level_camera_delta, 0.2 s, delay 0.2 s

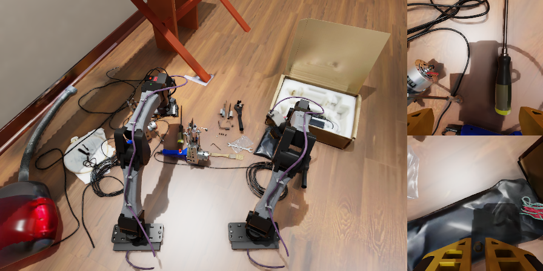R 327 910 622, -27 90 34, 79 0 62, 7. L -191 827 672, -2 96 28, 100 1 5, 65. Camera 981, -2 83 56, 100 2 0

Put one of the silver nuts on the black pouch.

R502523501500500500493 L500500500500500500501
